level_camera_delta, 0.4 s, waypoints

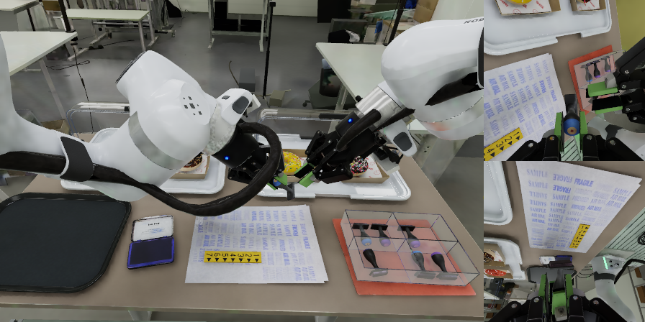R 143 391 432, -62 78 -7, 16 5 -99, 23. L 88 394 422, 70 71 9, 71 -68 -17, 23. Camera 573, 2 63 78, 100 -3 0

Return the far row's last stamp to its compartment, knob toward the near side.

R500486498494508503501 L506494506501501496477
